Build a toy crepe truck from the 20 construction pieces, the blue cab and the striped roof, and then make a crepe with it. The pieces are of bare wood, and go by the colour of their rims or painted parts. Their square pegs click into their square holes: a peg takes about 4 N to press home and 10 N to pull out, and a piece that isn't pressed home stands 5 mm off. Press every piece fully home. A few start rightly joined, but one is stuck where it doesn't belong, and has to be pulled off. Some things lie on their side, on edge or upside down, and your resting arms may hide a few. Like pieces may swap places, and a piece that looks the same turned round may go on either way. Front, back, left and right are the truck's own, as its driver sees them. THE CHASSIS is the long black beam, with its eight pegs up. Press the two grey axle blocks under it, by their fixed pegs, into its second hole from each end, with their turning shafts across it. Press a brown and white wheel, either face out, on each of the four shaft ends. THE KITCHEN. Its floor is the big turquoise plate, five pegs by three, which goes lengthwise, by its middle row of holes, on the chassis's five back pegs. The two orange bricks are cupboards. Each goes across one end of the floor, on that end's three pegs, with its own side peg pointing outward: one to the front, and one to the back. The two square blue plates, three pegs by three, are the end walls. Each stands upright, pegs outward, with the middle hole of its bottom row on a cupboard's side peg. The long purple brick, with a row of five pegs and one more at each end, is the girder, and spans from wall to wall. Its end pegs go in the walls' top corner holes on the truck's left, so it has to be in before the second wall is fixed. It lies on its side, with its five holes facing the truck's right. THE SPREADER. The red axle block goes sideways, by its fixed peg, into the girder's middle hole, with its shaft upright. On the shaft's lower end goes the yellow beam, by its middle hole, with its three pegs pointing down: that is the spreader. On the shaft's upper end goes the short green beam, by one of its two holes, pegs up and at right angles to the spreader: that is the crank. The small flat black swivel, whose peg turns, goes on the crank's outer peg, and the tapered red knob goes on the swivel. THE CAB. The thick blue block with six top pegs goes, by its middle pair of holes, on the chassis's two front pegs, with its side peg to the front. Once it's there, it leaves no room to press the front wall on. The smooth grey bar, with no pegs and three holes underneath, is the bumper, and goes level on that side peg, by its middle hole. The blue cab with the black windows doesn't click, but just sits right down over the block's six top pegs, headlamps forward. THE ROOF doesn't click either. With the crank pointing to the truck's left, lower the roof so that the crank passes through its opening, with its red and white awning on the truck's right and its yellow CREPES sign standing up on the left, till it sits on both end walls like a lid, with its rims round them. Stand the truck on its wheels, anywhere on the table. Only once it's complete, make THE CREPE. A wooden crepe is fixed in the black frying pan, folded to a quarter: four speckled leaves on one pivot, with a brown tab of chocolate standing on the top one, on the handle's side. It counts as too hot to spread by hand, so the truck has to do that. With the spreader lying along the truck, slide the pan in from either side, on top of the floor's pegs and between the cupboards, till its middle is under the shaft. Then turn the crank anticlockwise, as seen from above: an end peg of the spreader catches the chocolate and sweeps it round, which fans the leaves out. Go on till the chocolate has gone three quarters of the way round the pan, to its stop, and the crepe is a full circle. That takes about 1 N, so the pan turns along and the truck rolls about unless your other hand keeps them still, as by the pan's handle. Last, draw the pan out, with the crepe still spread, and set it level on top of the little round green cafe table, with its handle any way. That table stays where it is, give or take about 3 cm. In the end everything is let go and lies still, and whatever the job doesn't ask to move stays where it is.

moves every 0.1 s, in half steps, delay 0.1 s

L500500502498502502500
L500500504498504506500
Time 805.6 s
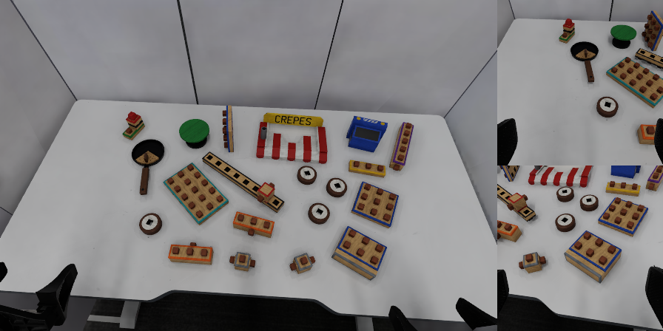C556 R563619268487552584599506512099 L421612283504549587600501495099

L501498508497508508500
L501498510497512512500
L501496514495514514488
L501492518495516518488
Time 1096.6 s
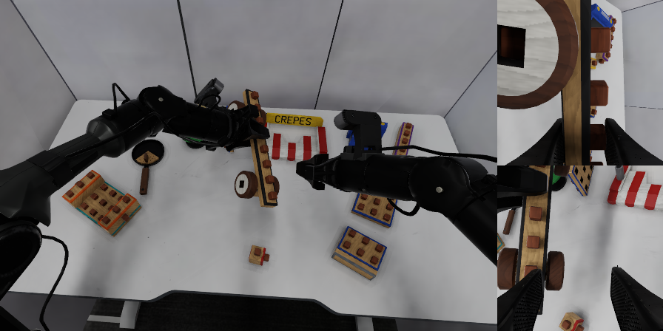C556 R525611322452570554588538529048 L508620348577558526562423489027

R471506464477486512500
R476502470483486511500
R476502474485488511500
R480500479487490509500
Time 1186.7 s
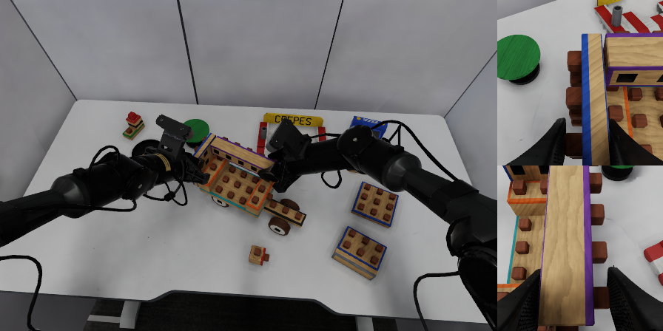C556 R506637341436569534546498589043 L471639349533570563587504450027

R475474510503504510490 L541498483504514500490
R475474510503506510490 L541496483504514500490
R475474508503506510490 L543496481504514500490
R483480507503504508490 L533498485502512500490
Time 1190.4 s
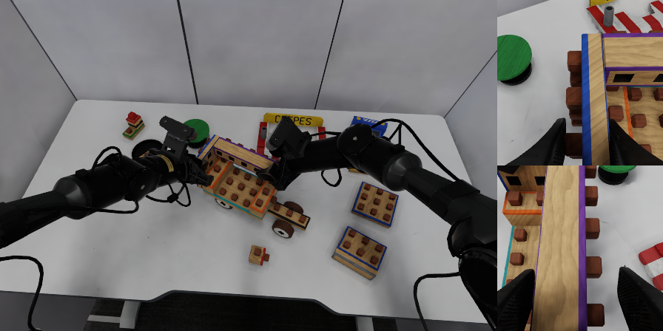C556 R506636342437569536546496589058 L473639348535570562586503449027

R505498492 L492500505
R511488491 L492500503
R521480486 L494500502
R529470484
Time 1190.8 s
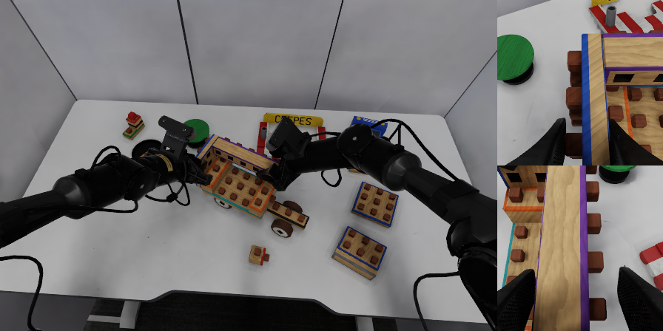C556 R506636342437569535546496589058 L472639348534570563586503449027

R543464479498500496500
R552464474495498492500
R568488475491498483500
R583510478486498475500
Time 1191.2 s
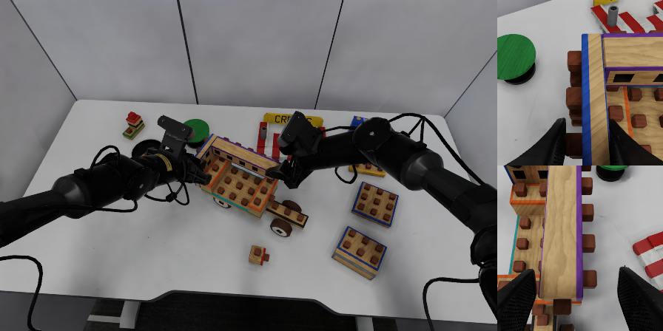C556 R512631340438570535545496589058 L472639349534570563586503450027

R587528485483498467500
R590536491483500465500
R572532495488500469500
R572540497486500469540
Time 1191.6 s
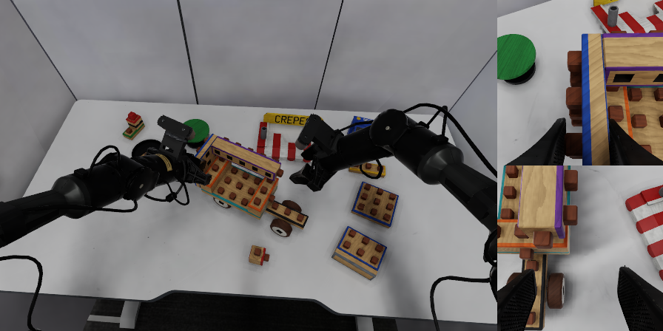C556 R525635338450582528544496590058 L472639349534570563586503450027

R576548496481500467540
R570542497484500471526
R574544496484500469507
R578544496483500467500
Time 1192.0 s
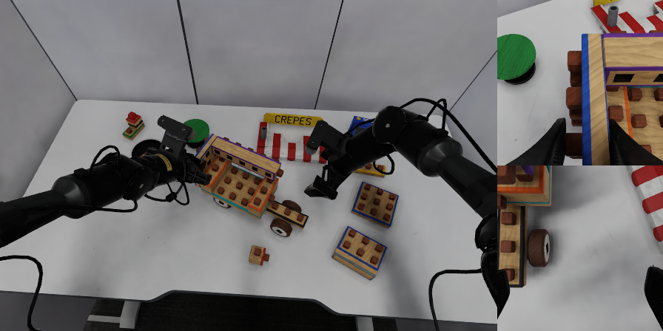C556 R535642338464591521543496590098 L472639349534570563586503450027

R570538497484502471500
R574540496484502469500
R580544496483502467500
R572540495484500471500
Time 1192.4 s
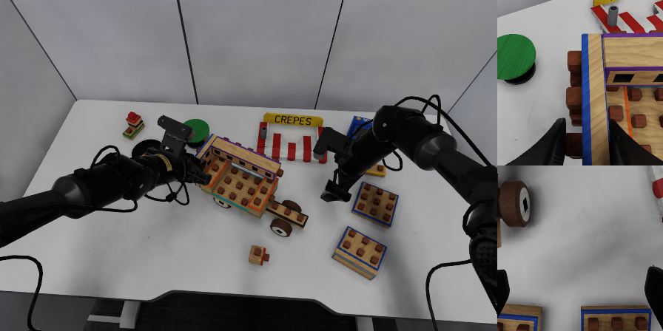C556 R546649338478597514543497590098 L472639349534570563586503450027

R576540494484500469500
R580542496483500467500
R570536497486502471500
R574536496484502469500
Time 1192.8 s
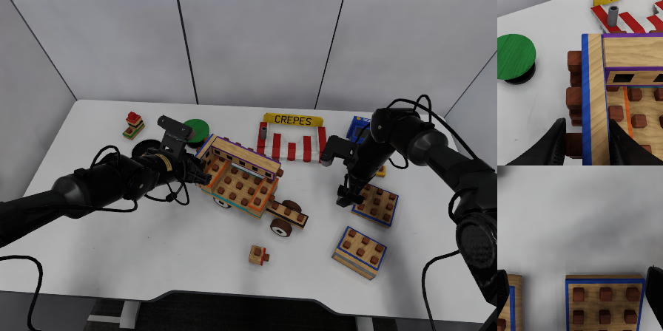C556 R556656338494600506542498591098 L472639349534570563586503450027

R572534495484502471500
R560528494486500475500
R554524494488500477500
R548520494491500481500
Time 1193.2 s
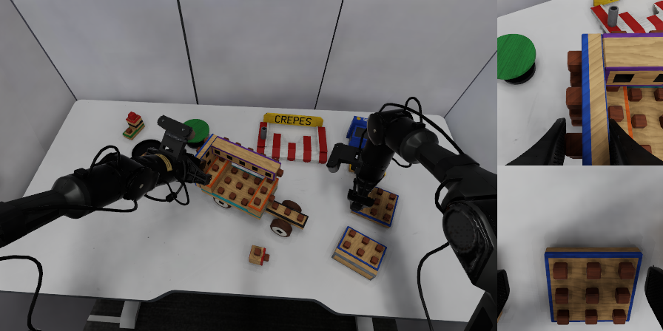C556 R566661337507600498541499591098 L472639349534570563586503450027

R544516497491502483500
R540512495493502484500
R536510495493502486500
R532508496493502488500
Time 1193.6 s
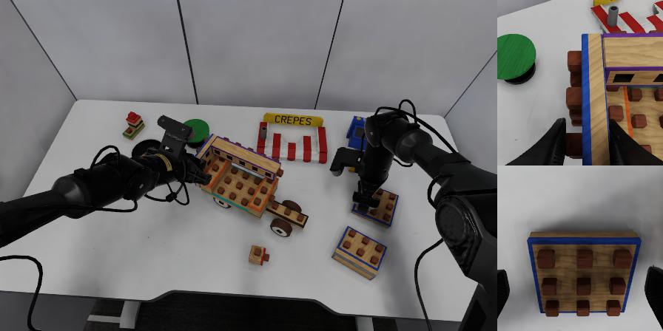C556 R571664337515599495541499591098 L472639349534570563586503450027

R528506496495502488500
R528506494495502488500
R528506494495500488500
R526506494495500490500
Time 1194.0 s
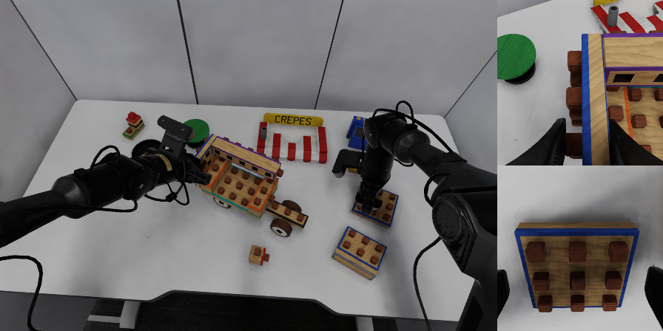C556 R574666337520598493541498591098 L472639349534570563586503450027

R520504495495500492500
R516500495496502494500
R514498495
R514498495
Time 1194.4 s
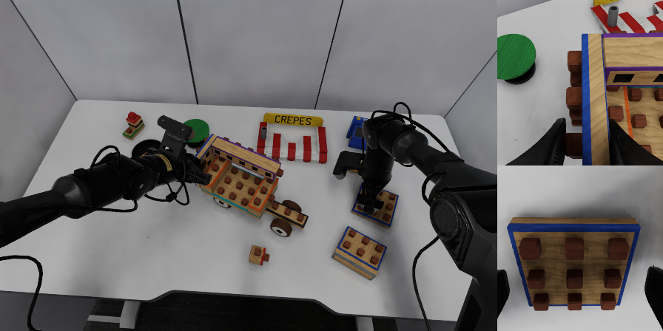C556 R575667337522597492541499591098 L472639349534570563586503450027

R512498495
R510498495
R506500498
hold
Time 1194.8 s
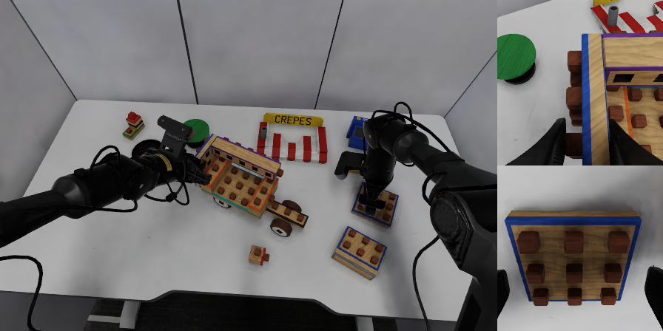C556 R576667337523597491541499591098 L472639349534570563586503450027

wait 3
R502502498
R502506494500502502500
R502506494
R502506496
R498504498
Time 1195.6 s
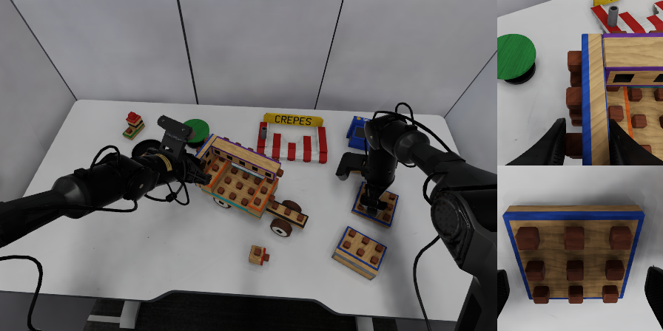C556 R577667336523597490542500591098 L472639349534570563586503450027

R496502500
R496502500
R496502500
R496502500
hold
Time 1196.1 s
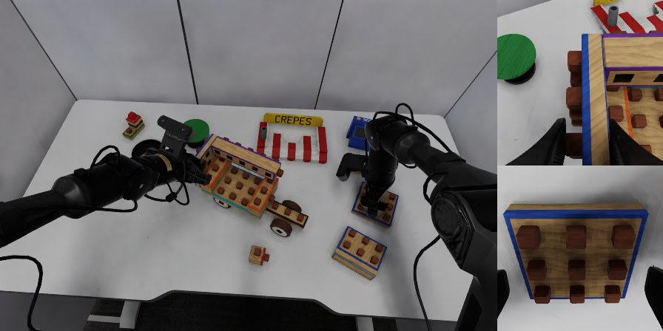C556 R577667335523597489542500591098 L472639349534570563586503450027

hold
hold
hold
hold
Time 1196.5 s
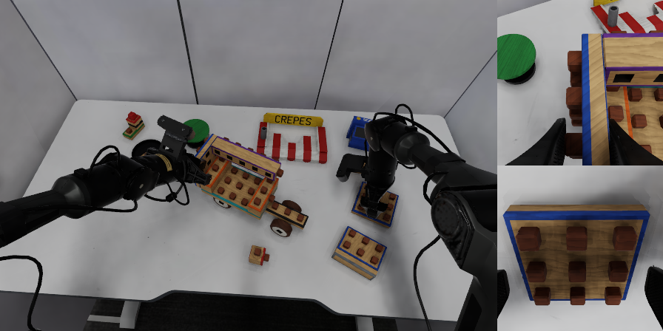C556 R577668336523597489542500591098 L472639349534570563586503450027

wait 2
R502510500
R504522500
R506528500
R506528502
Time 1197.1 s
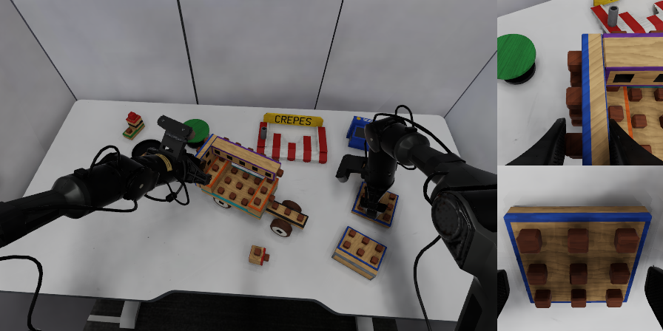C556 R577668335523597490542499591098 L472639349534570563586503450027

R508528499
R508530497
R510530495
R510528495
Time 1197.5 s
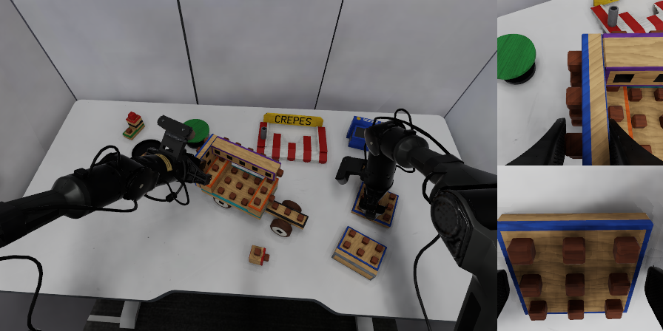C556 R577671336522597491542499591098 L472639349534570563586503450027

R508524495
R508520495
R508518497498498498460
R506514498498498498460
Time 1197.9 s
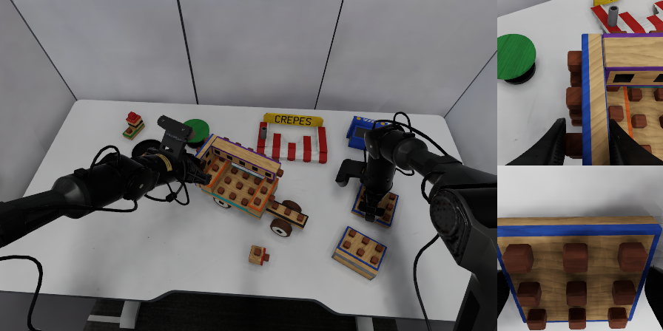C556 R578673335522597491543499590097 L472639349534570563586503450027

R506512498496498498460
R506514498496498498460
R506514498496498496460
R506512498
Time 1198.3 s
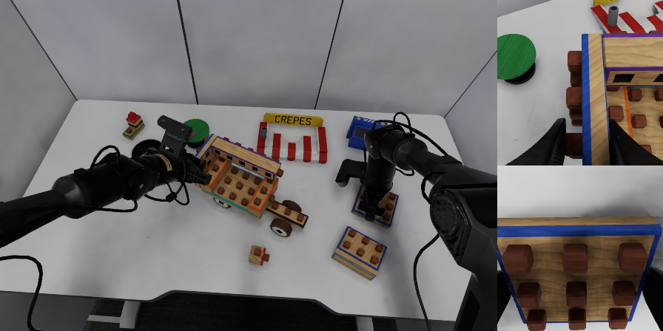C556 R578673335522597491543499590095 L472639349534570563586503450027

R506512498
R506510498
R506510498
R506510498
R504510498
R504510498
R506510498
R506510498
R504510498
R504510498
R504510498
R506510498
R506500498
R504490496498500498490
R506476494500500498490
R504462494
R503444484506500498490
R502424476510500497490
R501406460518498497490
R498398448526498498490
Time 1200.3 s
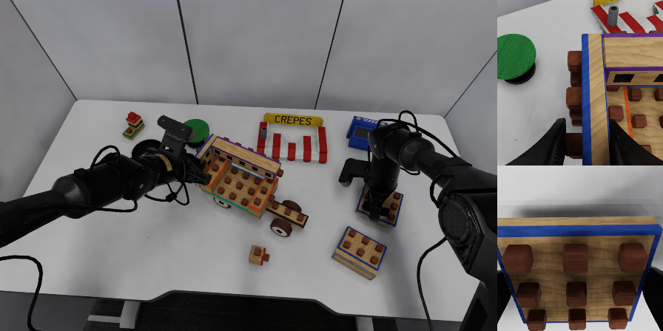C556 R579668333523597493542497591095 L472639349534570563586503450027

R500418472538500497490
R500440506548500496490
R497462542554500500490
R492470559556498502490
